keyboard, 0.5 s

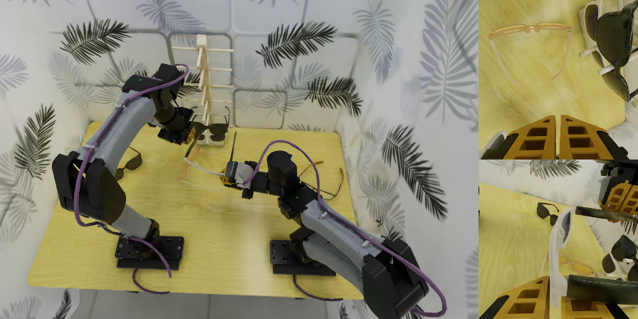R -46 687 362, -92 24 31, 21 -35 91, 5. L -153 666 480, 25 96 15, 41 -25 88, 0. Camera 871, 0 86 52, 100 0 0

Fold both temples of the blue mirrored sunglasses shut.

R> w1 x5 L> d31 r5 s20
